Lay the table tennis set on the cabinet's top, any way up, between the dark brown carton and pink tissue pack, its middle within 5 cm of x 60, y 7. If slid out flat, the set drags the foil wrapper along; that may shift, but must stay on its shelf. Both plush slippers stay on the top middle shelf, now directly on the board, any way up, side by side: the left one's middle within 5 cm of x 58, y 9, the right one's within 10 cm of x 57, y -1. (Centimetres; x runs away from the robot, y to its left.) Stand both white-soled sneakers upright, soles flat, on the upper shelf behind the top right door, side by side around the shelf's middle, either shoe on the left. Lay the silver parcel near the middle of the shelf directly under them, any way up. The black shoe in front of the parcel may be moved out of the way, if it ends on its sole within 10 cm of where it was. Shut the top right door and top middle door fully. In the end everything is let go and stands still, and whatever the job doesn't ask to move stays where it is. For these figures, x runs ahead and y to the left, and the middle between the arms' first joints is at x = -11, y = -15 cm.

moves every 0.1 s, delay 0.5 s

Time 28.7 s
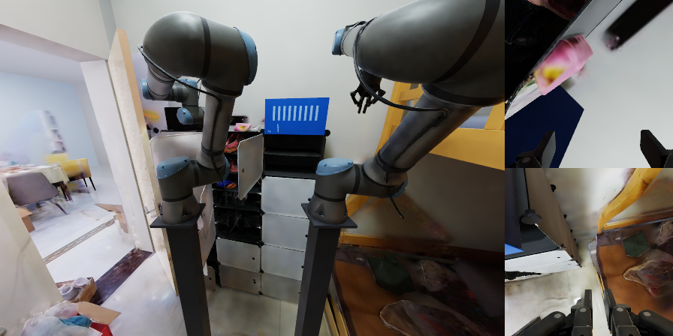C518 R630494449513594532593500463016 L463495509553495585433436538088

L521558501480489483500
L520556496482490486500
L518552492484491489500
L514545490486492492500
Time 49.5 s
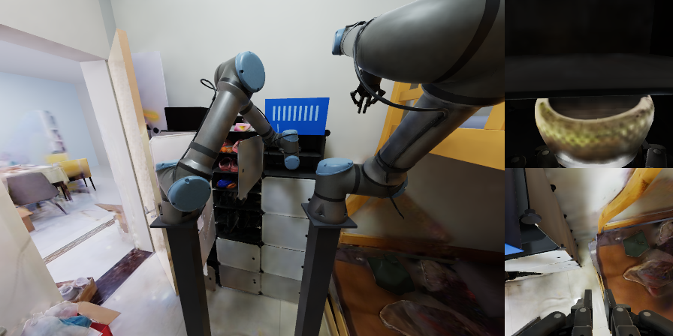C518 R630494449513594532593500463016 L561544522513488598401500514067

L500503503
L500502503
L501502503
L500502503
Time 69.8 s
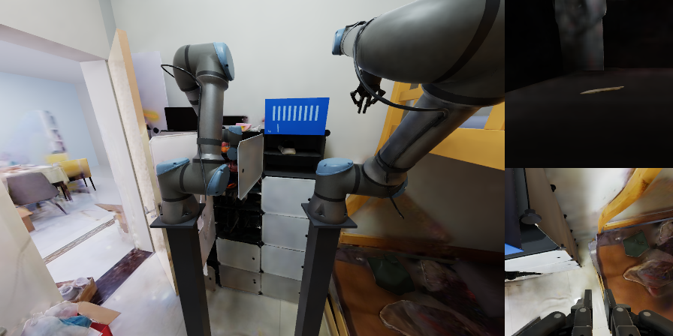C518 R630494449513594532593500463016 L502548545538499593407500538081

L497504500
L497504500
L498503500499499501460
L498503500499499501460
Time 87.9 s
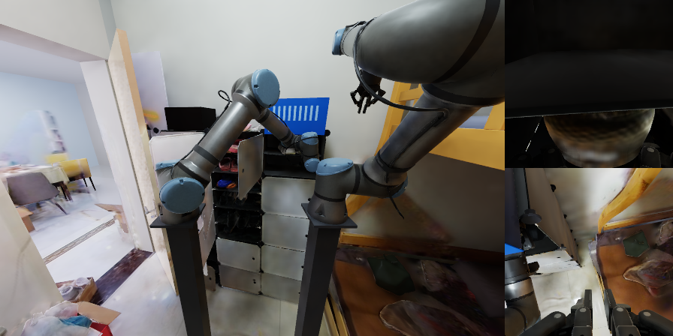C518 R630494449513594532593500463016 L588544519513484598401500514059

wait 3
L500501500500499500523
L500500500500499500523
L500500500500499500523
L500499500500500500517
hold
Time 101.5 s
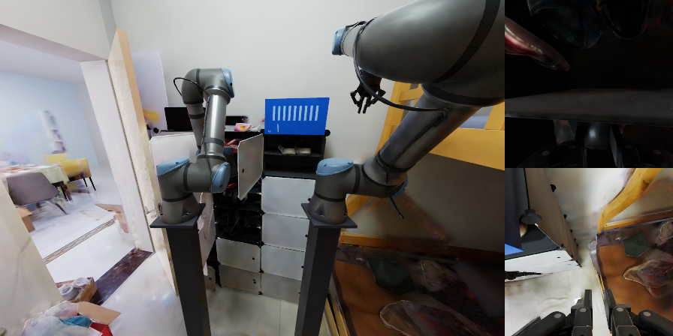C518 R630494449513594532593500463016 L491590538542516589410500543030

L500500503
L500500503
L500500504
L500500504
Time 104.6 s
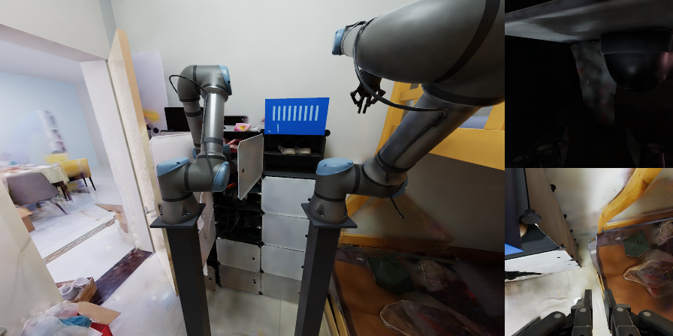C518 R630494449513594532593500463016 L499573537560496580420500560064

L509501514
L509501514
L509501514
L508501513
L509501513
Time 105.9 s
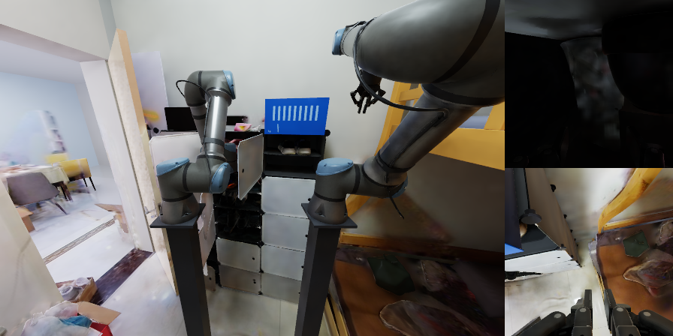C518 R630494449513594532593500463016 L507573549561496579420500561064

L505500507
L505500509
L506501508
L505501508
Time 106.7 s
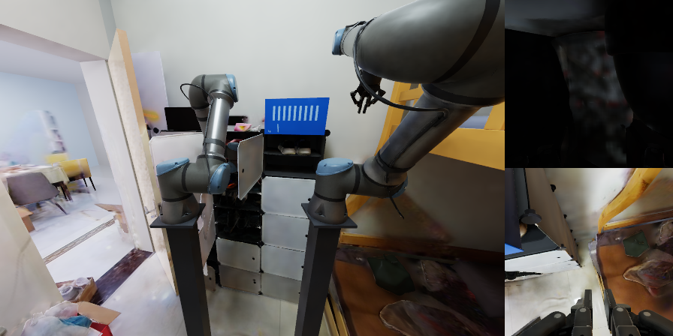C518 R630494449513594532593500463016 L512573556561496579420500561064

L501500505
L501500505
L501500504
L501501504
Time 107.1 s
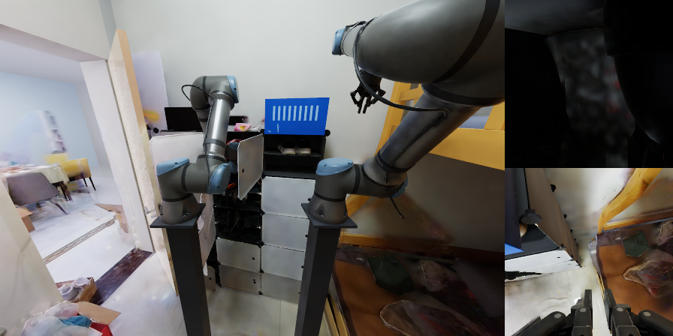C518 R630494449513594532593500463016 L513573559561496579420500561064

L501501503
L501501504
L501501503
L501501503
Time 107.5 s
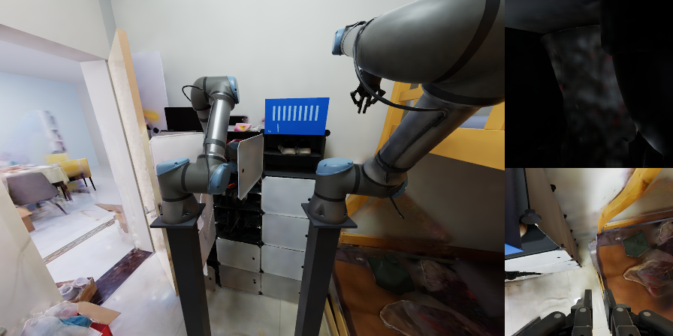C518 R630494449513594532593500463016 L514573560561496579420500561064

hold
L500500502
L500500503
L501500503
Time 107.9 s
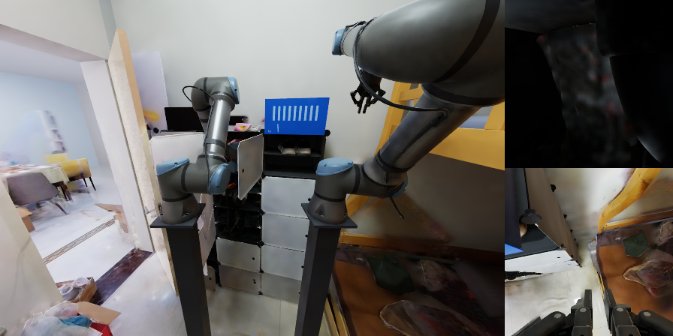C518 R630494449513594532593500463016 L514573561561496579420500561064

L501501503
L501501503
L501501503
L501500503
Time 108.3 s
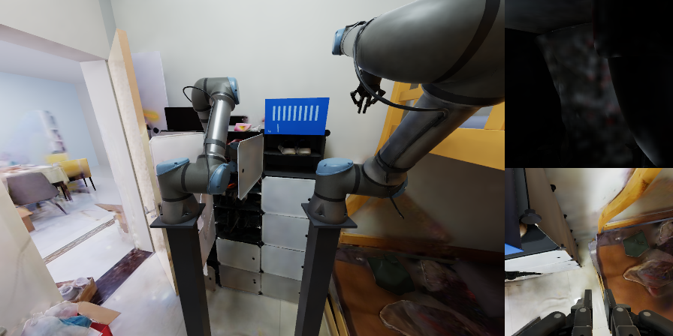C518 R630494449513594532593500463016 L514574562561496579420500561064

hold
hold
hold
hold
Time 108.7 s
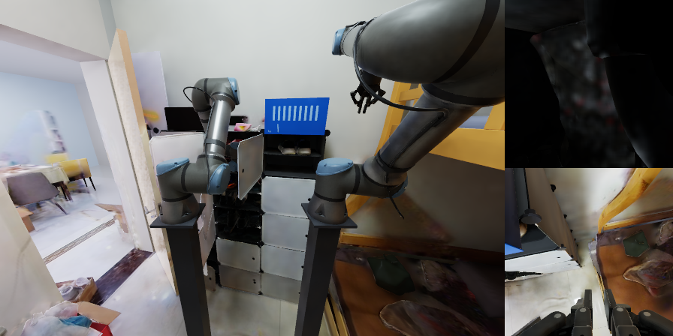C518 R630494449513594532593500463016 L515574563561496579420500561064

L500501500500500500460
L500501500500500500460
L500500500500501500460
L500500500500501500460
L500500500500500500460
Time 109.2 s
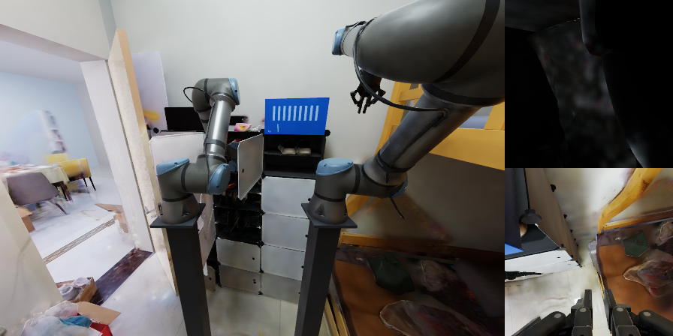C518 R630494449513594532593500463016 L515573564561496580420500561064

L499500501500499500460
hold
hold
hold
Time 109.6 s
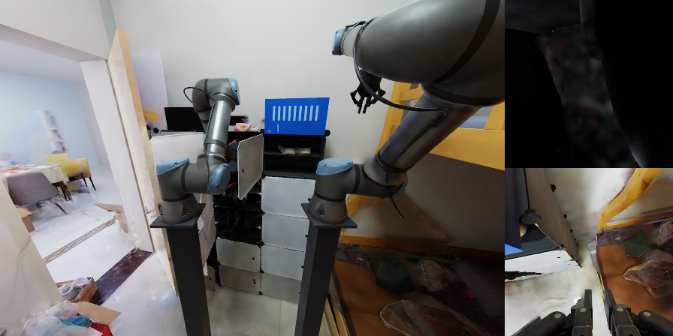C518 R630494449513594532593500463016 L515574564561496579421500561050

hold
hold
hold
hold
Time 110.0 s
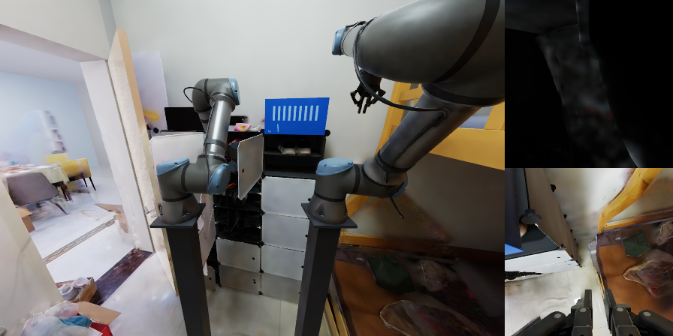C518 R630494449513594532593500463016 L515574564561496580420500561050

hold
L498500494
L497500488
L496499483
L496499483
L496499484
L496499484
L496499484
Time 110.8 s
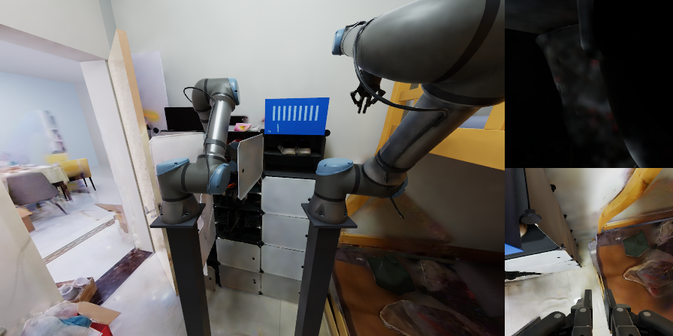C518 R630494449513594532593500463016 L515574563560496580420500561050

L496499483
L496498484
L496498484
L495498484
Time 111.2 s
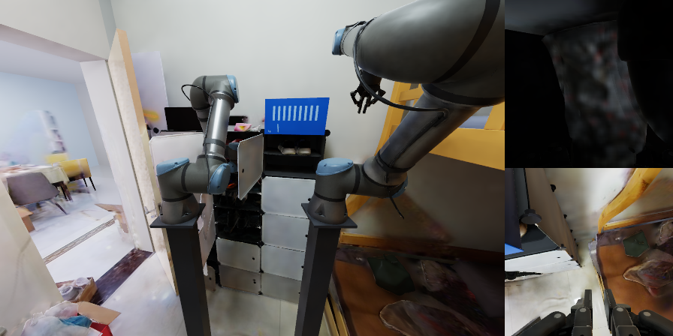C518 R630494449513594532593500463016 L513574557560497580420500560049

L495498484
L495498484
L495498484
L495498484
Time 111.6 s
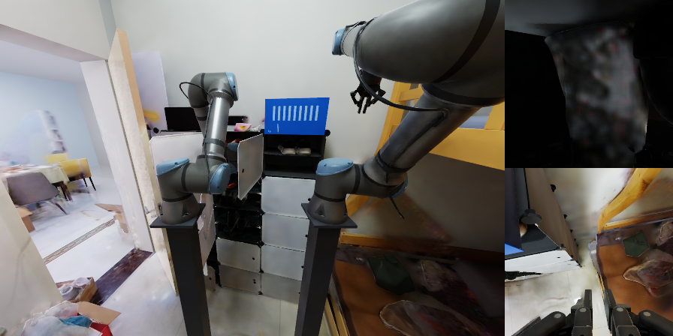C518 R630494449513594532593500463016 L512574551560497580420500560049

L495498484
L495498485
L494498485
L493498486500499500490
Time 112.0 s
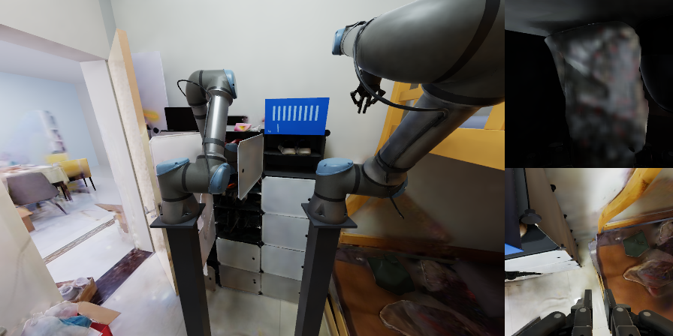C518 R630494449513594532593500463016 L510574545560497580420500560049

L492498485
L492498485
L492499485
L493499485
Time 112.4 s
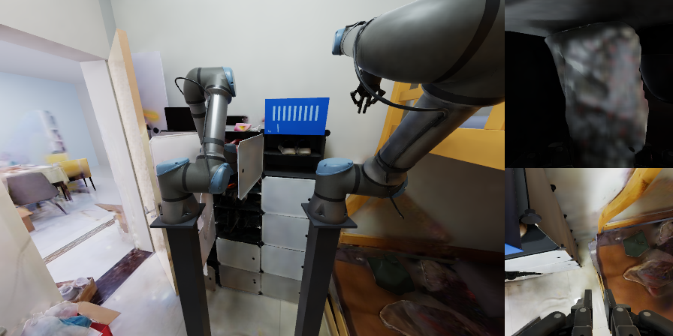C518 R630494449513594532593500463016 L508573540560497580420500560049

L493499486500499500490
L493498486
L492498486500498500490
L492498486
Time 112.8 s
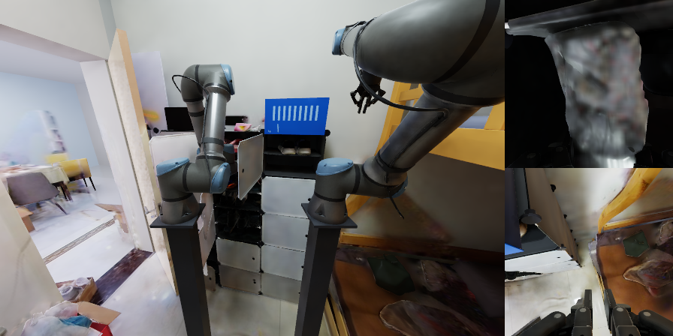C518 R630494449513594532593500463016 L505573535560497580420500560049

L492498485
L491498486501499500490
L491499485
L492499486500498500490
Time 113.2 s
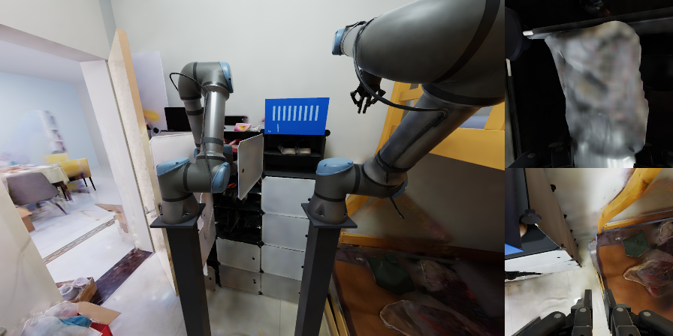C518 R630494449513594532593500463016 L502573529559497581419500559049

L492499486
L492498486500498500490
L491498486
L492498486500498500490
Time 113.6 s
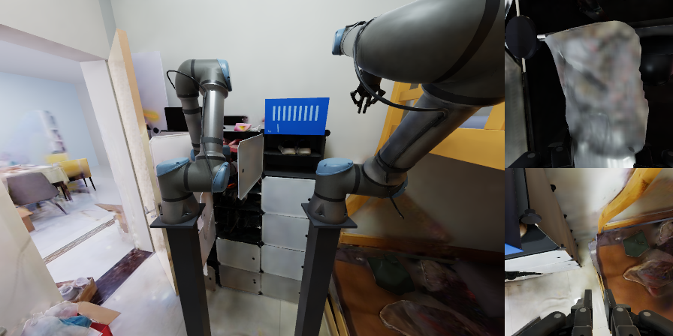C518 R630494449513594532593500463016 L499573524557497582418500557048

L491498486
L492498486500498501490
L491498486500498501490
L492498486
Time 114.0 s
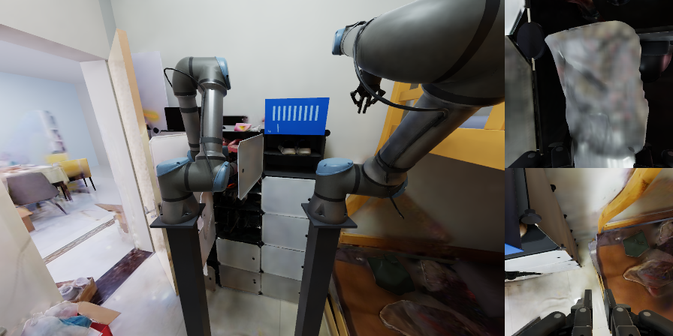C518 R630494449513594532593500463016 L496573519556498583417500556048

L491499486499498500490
L492497486499498500490
L492496486499497501490
L492495486499497501490
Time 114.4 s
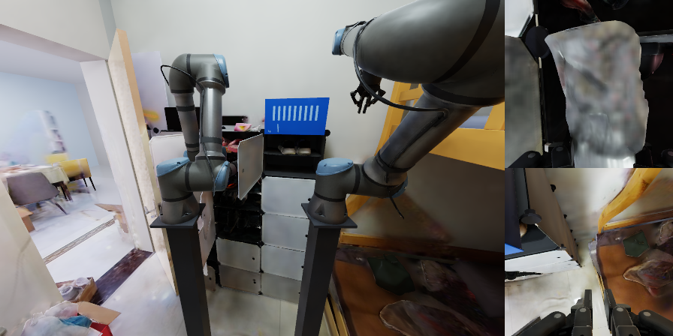C518 R630494449513594532593500463016 L493573514554498584416500554048

L492496486499498501490
L492496486498498501490
L492496486498498501490
L493495486498497501490
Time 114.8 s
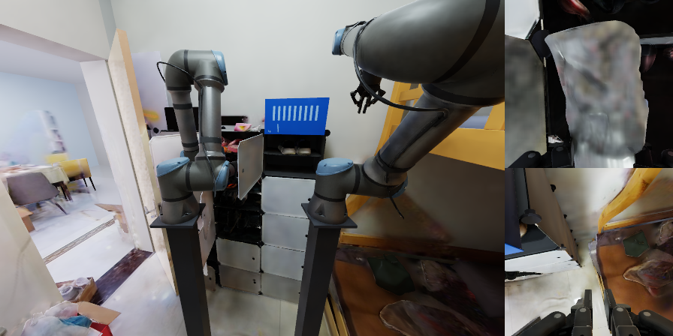C518 R630494449513594532593500463016 L490573509552500586414500552048

L494496488
L494480486496497503490
L492464485493497504490
L492446484491497505490
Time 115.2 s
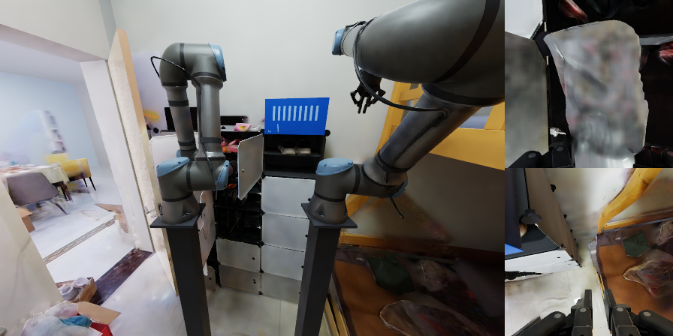C518 R630494449513594532593500463016 L487572505549502587413500549048

L493446486491497505490
L495445486491497505490
L495445485491497505490
L496442483492497504490
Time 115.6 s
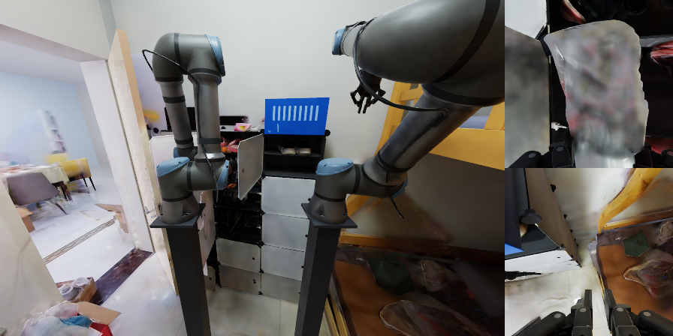C518 R630494449513594532593500463016 L484568499546507589411501546048

L497439481494496503490
L499438478495495502490
L499438477495495502490
L500437477495495502490
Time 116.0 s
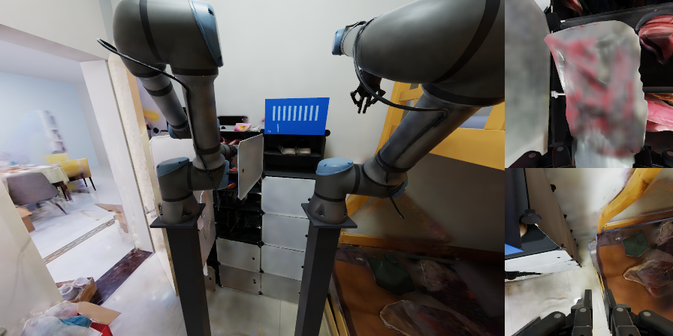C518 R630494449513594532593500463016 L482549494541521589409500542047

L499437477495495502490
L504440473496494502490
L507443470497493501490
L516449464499491501490
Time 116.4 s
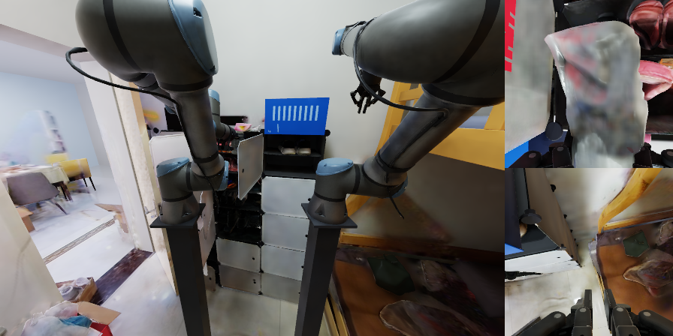C518 R630494449513594532593500463016 L481527487535530589407500537047

L519451462500490500490
L524455458501489500490
L524455458502489499490
L525456457502489499490
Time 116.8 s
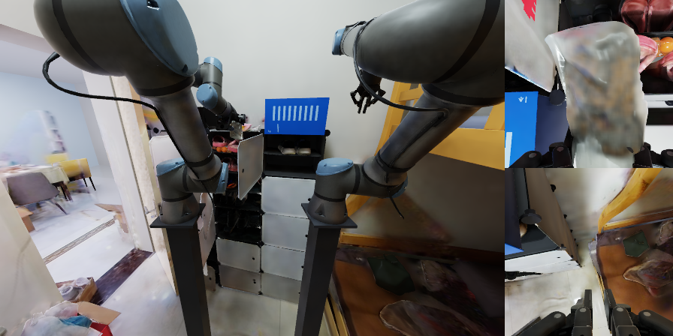C518 R630494449513594532593500463016 L481505478528536589405500530047

L525455458502489499490
L516471473501493499490
L508487488500497500490
hold
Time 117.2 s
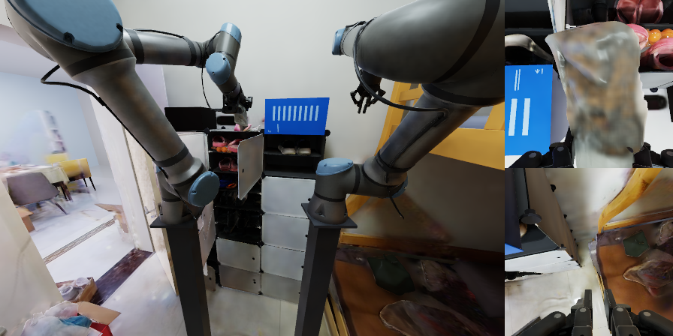C518 R630494449513594532593500463016 L488488464516536592402499518047

hold
hold
hold
L504503501
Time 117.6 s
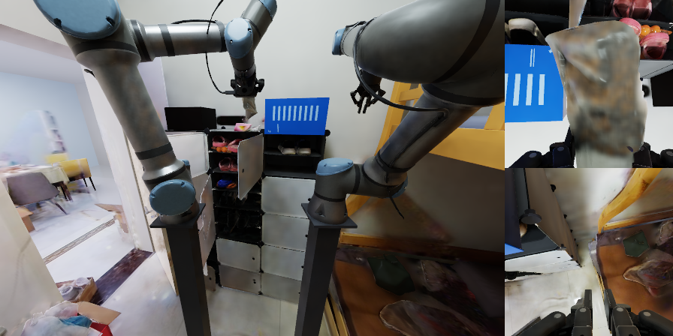C518 R630494449513594532593500463016 L495475452506534594400500506047

L515511505500501499490
L530524511500503500490
L544539516500504500490
L555552521500505500490
L562563523500506500490
L567572525500507500490
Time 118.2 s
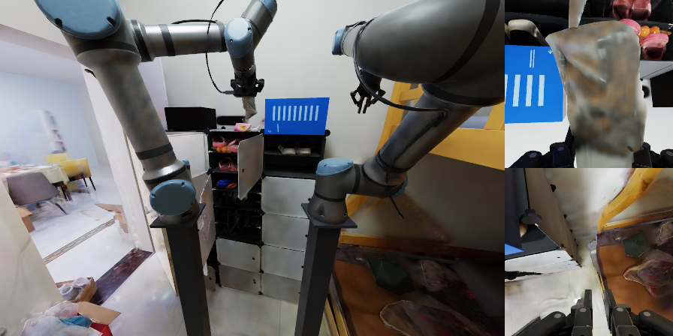C518 R630494449513594532593500463016 L496475452506535594400500506046

L567580524500508500490
L565586523500508500490
L560590521500508500490
L554590518501508501490
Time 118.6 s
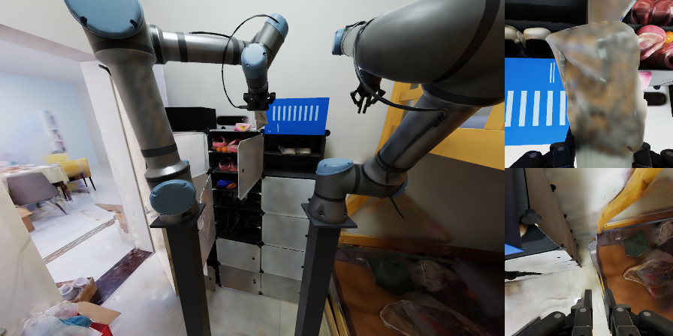C518 R630494449513594532593500463016 L512489458511534593401501511046

L546588514501508500490
L538583511502508501490
L530575508501507500490
L523565505502506501490
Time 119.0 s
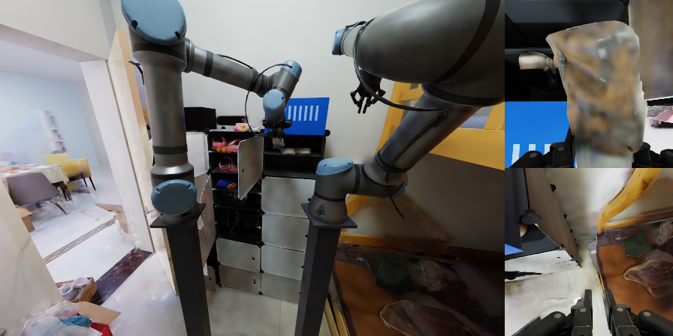C518 R630494449513594532593500463016 L535518467520534592402501521046

L517554502501505500490
L512541501501504500490
L507525501
L502511500
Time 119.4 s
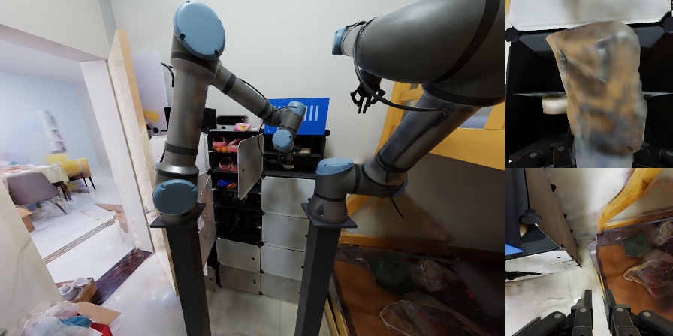C518 R630494449513594532593500463016 L552549472529532590405501530046

L500503500
hold
hold
hold
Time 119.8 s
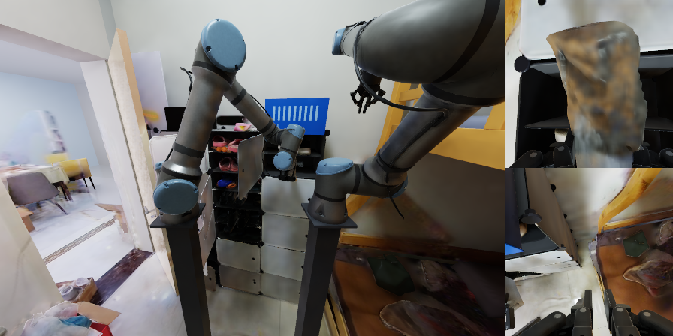C518 R630494449513594532593500463016 L558567473534531589407500536046

L501502506503499500490
L502503512506497499490
L503504516508496498490
L503504516508496497490
L503504514507497498490
L502504514507496498490
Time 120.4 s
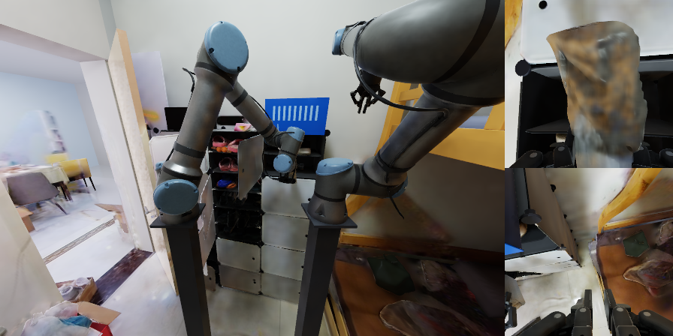C518 R630494449513594532593500463016 L558568473535531589407500536046

L502504514507496498490
L503504516508496498490
L503504516508496498490
L502504514507496498490
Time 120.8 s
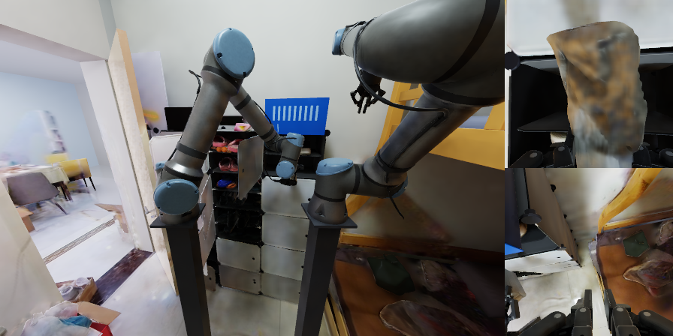C518 R630494449513594532593500463016 L559569478532522592405500532046

L503503514505496498490
L503502515504497499490
L504502517504497499490
L503502517505497499490
